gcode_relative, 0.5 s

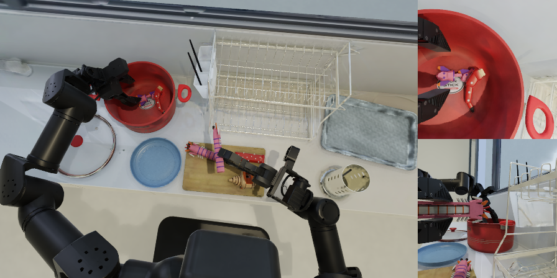R 353 20 190, 35 94 0, 3 -1 -100, 29. L 579 375 98, 37 -30 -88, -86 -47 -20, 68. Camera 147 35 1019, 29 4 -96, 13 -99 0

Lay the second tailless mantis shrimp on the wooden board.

T1 G91 G1 X0.0 Y0.0 Z0.0 A0.0 B0.0 C0.0 S0.0
T2 G91 G1 X-5.0 Y-0.7 Z55.2 A0.4 B-1.4 C-1.4 S70.2
